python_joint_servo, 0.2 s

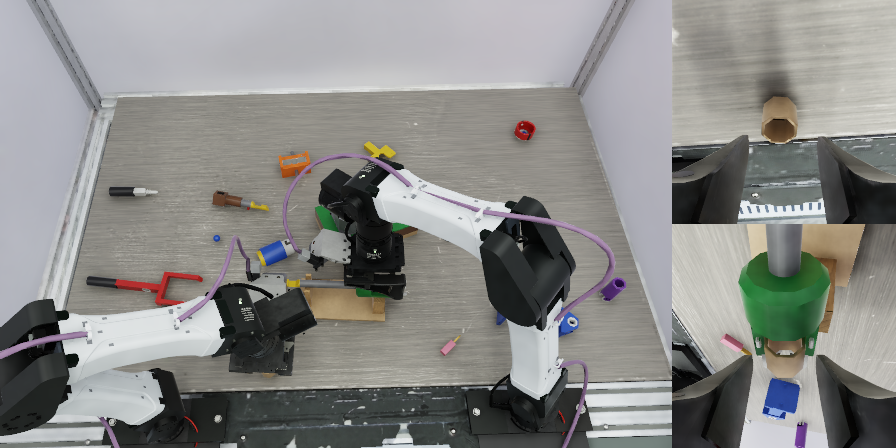R joints 47 112 89 -76 -6 -40, 211 -88 87, -18 -3 -98, 98 -7 -18, 47. L joints -66 71 39 -50 -13 -60, 84 135 43, 25 -3 -97, -9 -100 1, 50. Camera -182 16 959, 51 -1 -86, -3 -100 -1
right.servo_j([0.812, 1.948, 1.545, -1.318, -0.110, -0.698])
right.gripper.move(0.047)
left.servo_j([-1.160, 1.243, 0.676, -0.870, -0.227, -1.047])
left.gripper.move(0.050)

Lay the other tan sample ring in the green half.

left.servo_j([-1.156, 1.275, 0.624, -0.795, -0.259, -1.072])
left.gripper.move(0.049)
